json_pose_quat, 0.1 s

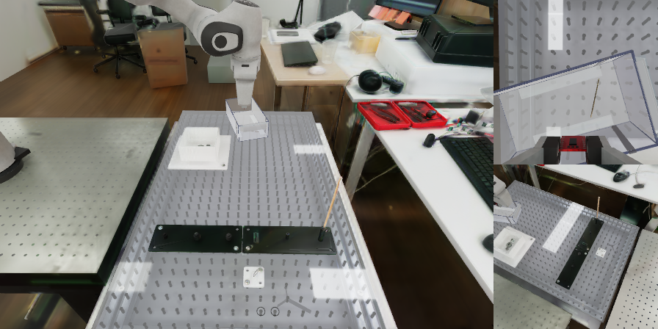R 615 420 97, -4 2 -100, 25 -97 -3, 19. Camera 829 -373 504, -19 75 -63, 97 25 0
{"arm": {"position": [0.615, 0.420, 0.097], "rotation": [0.011, -0.992, -0.124, 0.018], "gripper": 0.019}}

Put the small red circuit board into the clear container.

{"arm": {"position": [0.620, 0.430, 0.086], "rotation": [-0.001, -0.993, -0.119, 0.003], "gripper": 0.012}}
